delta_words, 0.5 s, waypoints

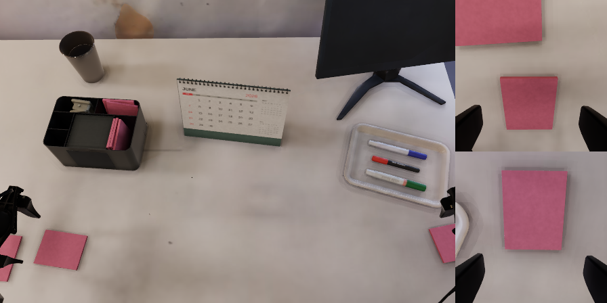R 452 776 185, 9 100 1, 19 -1 -98, 90. L -439 771 189, 18 98 -2, 17 -1 99, 90. Camera 849, -2 90 44, 100 2 0

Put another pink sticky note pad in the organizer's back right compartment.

R right 3 down 64 tipaway 0 close 1 L right 9 down 65 near 5 tipnear 1 ccw 1 tipright 1 open 1
